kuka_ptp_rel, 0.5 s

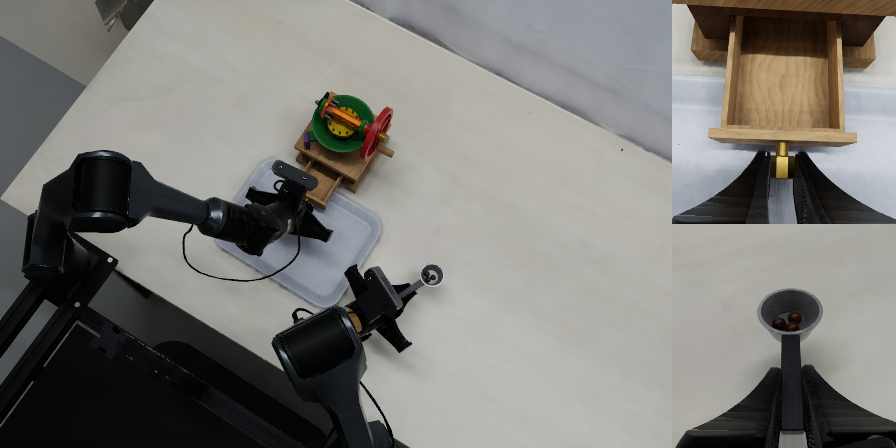R joints 60 111 -21 87 -59 -6, 272 -223 55, 79 -35 -51, -41 -91 -1, 11. L joints -58 117 -62 55 34 -104, 312 19 37, 54 2 -84, 4 -100 0, 14. Camera -31 -272 1307, 26 17 -95, 54 -84 0

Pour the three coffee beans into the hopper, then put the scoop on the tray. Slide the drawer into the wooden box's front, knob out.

R: GRIP(0.3)
L: PTP_REL {A1 1.79, A2 1.02, A3 -1.94, A4 -0.84, A5 -0.44, A6 2.67}
L: GRIP(12.0)
